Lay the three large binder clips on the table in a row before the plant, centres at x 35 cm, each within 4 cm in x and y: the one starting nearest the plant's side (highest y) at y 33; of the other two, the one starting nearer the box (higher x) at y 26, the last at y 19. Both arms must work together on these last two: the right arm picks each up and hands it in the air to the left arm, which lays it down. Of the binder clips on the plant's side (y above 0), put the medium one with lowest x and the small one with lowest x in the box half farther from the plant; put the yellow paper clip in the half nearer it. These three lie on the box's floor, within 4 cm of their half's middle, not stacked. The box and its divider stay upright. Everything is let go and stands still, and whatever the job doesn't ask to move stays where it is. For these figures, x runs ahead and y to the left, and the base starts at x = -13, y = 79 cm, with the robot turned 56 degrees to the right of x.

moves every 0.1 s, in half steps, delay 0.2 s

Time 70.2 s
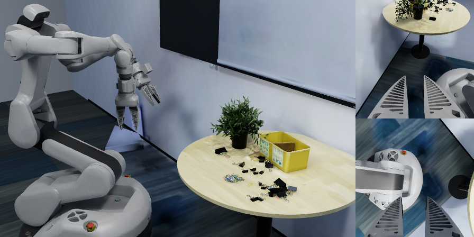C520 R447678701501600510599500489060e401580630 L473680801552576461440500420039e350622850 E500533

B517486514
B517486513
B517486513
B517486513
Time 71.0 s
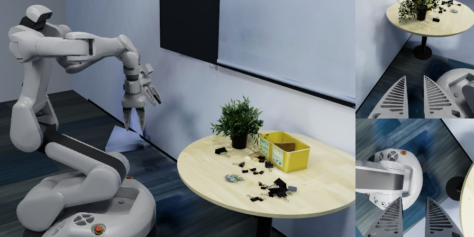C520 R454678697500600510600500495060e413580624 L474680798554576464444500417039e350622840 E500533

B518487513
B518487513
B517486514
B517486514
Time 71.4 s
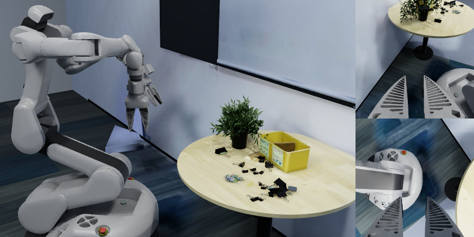C520 R458678695500600510600500497060e419580621 L476680797555576465447500415039e350622836 E500533

B517486513
B517486513
B517486513
B517486513
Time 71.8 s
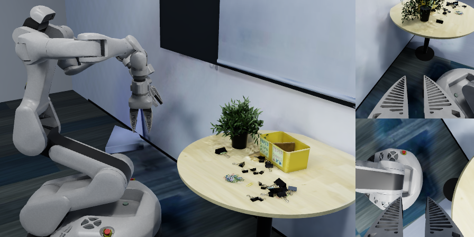C520 R462678694500600510600500500060e425580619 L477680796556576467449500414039e349622831 E500533

B517486514
B517486513
B517486513
B517486513
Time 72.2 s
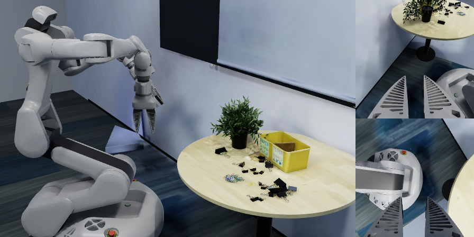C520 R466678692499600510600500503060e430580616 L478680795557576469451500413039e350622826 E500533

B517486513
B517486514
B517486514
B517486514
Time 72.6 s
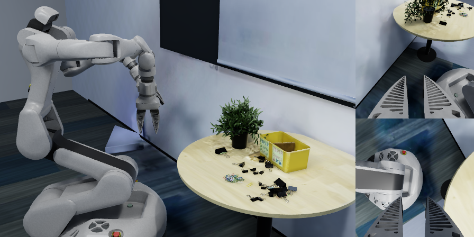C520 R470678691499600510600500506060e436580614 L479680794558576470454500411039e350622821 E500533

B517486514
B517486513
B517486513
B517486513
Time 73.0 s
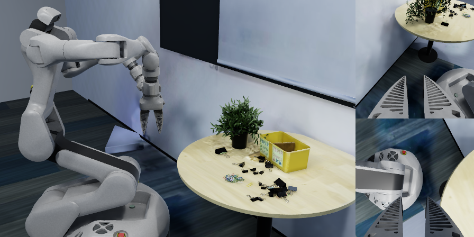C520 R474678689499600510600500508060e443580612 L480680793559576472456500410039e350622817 E500533

B517486513
B517486513
B517486513
B517486513
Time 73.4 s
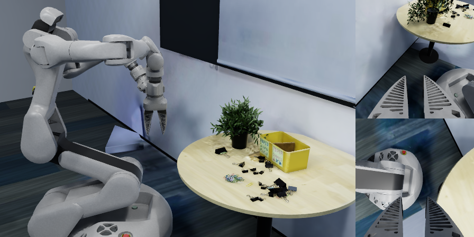C520 R477678688499600510599500511060e449580610 L481680792560576473459500409039e351622812 E500533

B517486513
B517486513
B517486513
B517486514
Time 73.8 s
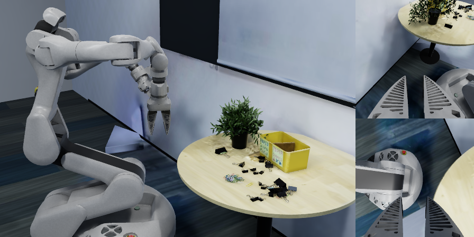C520 R482678687498600510599500514060e455580608 L482680790560576475461500408039e352622808 E500533

B517485514
B517485513
B517485513
B517486513
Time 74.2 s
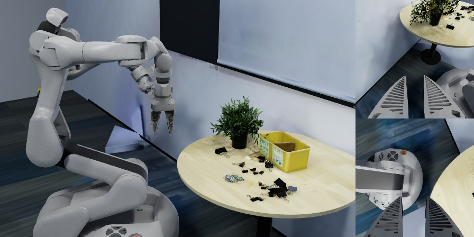C520 R486678686498600510599500517060e461580606 L483680789561576477464500407039e352622803 E500533

B517486513
B517486513
B517486513
B517486514
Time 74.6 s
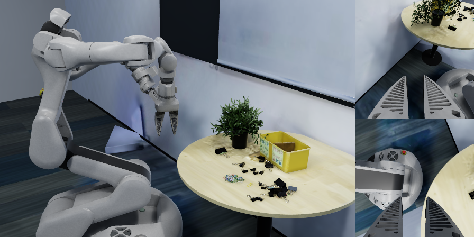C520 R490678685498600510598500519060e468580604 L485680788562576478466500406039e353622798 E500533

B517486514
B517486513
B517486513
B517486513
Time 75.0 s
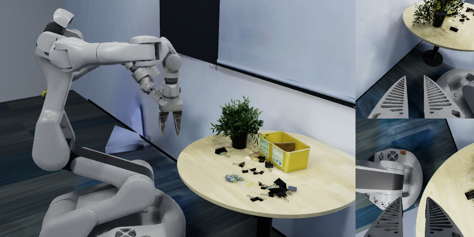C520 R494678684497600509598500522060e474580603 L486680787562576480469500405039e354622794 E500533

B517486513
B517485514
B516485514
B516485513
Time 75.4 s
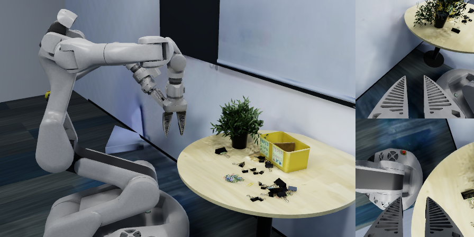C520 R498678684497600509597500525060e480580602 L487680786563576482472500404039e356622789 E500533

B516486513
B517486513
B517486513
B517486514
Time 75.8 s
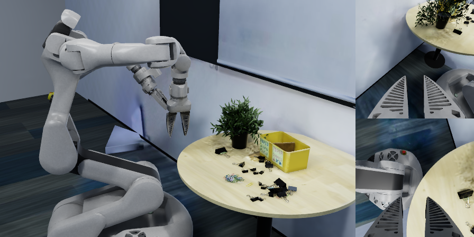C520 R502678683497600509596500527060e487580601 L489680785563576483474500403039e357622784 E500533

B517486514
B517486513
B516486513
B516485513
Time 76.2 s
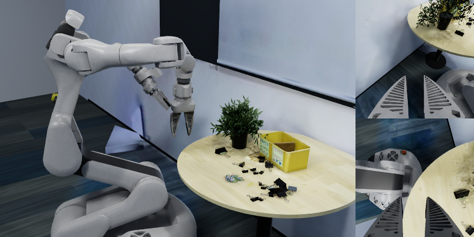C520 R506678682497600509595500530060e493580600 L490680785564576485477500403039e358622780 E500533

B516485513
B516485513
B517486513
B517486513
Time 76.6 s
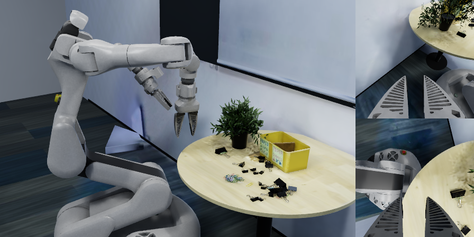C520 R510678682496600509595500533060e499580599 L491680784564576487480500402039e360622775 E500533

B517486513
B517486513
B516486514
B516486514
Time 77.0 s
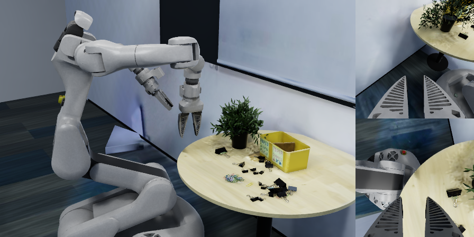C520 R515678682496600509594500535060e506580598 L493680783564576489482500402039e362622771 E500533

B516485513
B516485513
B517485513
B517486513
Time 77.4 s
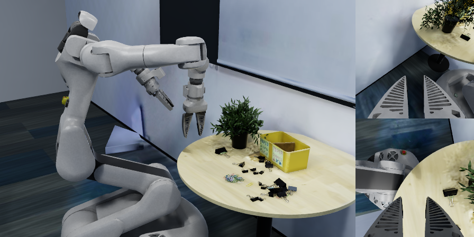C520 R519678682496600509593500538060e512580598 L494680782565576491485500401039e363622767 E500533

B517486514
B517486513
B516486514
B516486513
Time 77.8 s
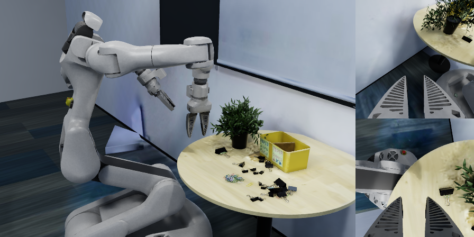C520 R523678681496600509592500540060e519580598 L496680781565576492488500401040e365622762 E500533

B516485514
B516485513
B516485513
B516486514
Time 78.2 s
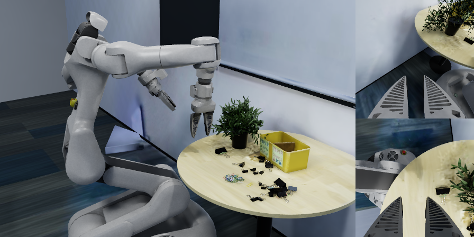C520 R527678682495600509590500543060e525580598 L497680781565576494491500400040e367622758 E500533

B516486514
B516486514
B517486513
B517486513
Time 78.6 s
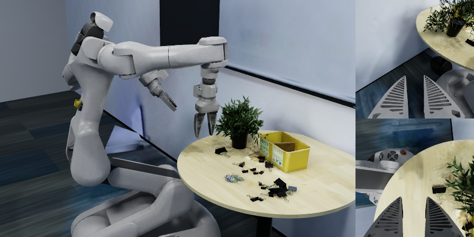C520 R531678682495600509589500545060e532580598 L498680780565576496493500400040e369622753 E500533

B517486513
B517486513
B517486513
B517486513
